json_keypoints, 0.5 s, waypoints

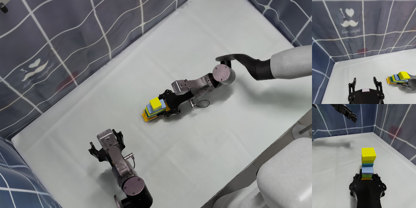R 460 16 34, 28 86 -43, 95 -31 1, 32. L 467 234 170, 81 -11 -57, -15 -99 -3, 71. Camera 178 263 1477, 20 -17 -97, -65 -76 0
{"right": {"points": [425.9, -86.7, 85.2, 435.2, 24.2, 33.5, 484.3, 8.2, 33.8]}, "left": {"points": [369.8, 246.8, 238.6, 460.3, 189.1, 168.5, 474.3, 278.6, 171.3]}}

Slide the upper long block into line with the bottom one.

{"right": {"points": [436.1, -79.8, 84.4, 438.4, 31.1, 33.5, 482.2, 21.2, 33.8]}}
